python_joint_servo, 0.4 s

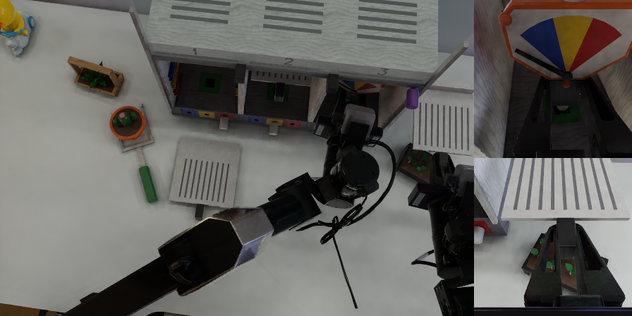R joints 14 102 -24 -58 -11 4, 394 -262 101, 94 4 -34, 4 -100 1, 14. L joints -53 154 -116 -31 49 -6, 490 -105 99, 99 -6 -10, -6 -100 0, 26. Camera 147 42 855, 25 4 -97, 16 -99 0
right.servo_j([0.253, 1.787, -0.412, -1.013, -0.186, 0.067])
right.gripper.move(0.014)
left.servo_j([-0.920, 2.690, -2.024, -0.534, 0.853, -0.107])
left.gripper.move(0.026)

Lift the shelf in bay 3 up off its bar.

right.gripper.move(0.000)
left.servo_j([-0.917, 2.717, -2.007, -0.551, 0.848, -0.125])
left.gripper.move(0.000)
